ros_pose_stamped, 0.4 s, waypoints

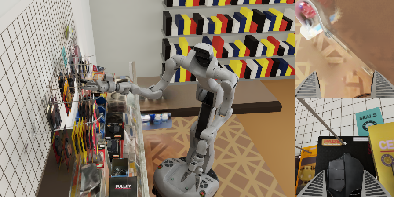R 733 -481 560, 86 -36 37, -40 -91 4, 79. L 437 241 -181, 49 3 -87, 3 -100 -2, 119. Base. Camera 1580 789 1446, -64 -53 -56, -64 77 0
right_pose: {position: {x: 0.7333, y: -0.4810, z: 0.5600}, orientation: {x: 0.552, y: -0.098, z: 0.808, w: 0.182}}
right_gripper: {position: 0.0787}
left_pose: {position: {x: 0.4368, y: 0.2414, z: -0.1812}, orientation: {x: -0.967, y: -0.010, z: -0.253, w: 0.012}}
left_gripper: {position: 0.1191}
base: {forward: 0.0000, left: 0.0000, turn_left: 0.000}

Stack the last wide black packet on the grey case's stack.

right_pose: {position: {x: 0.6265, y: -0.3653, z: 0.5716}, orientation: {x: 0.599, y: -0.151, z: 0.758, w: 0.208}}
right_gripper: {position: 0.0711}
